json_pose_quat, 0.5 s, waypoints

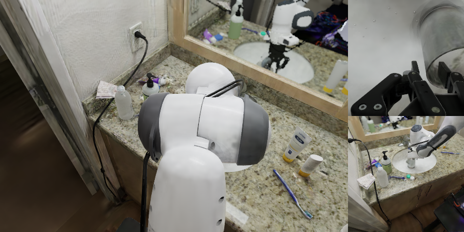R 647 147 -50, 17 -22 -96, 64 77 -6, 34. Camera 3 -1 813, 55 33 -76, 51 -86 -1
{"arm": {"position": [0.647, 0.147, -0.050], "rotation": [0.117, 0.333, 0.933, -0.075], "gripper": 0.034}}

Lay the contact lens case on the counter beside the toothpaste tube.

{"arm": {"position": [0.629, 0.167, 0.005], "rotation": [0.115, 0.309, 0.941, -0.074]}}
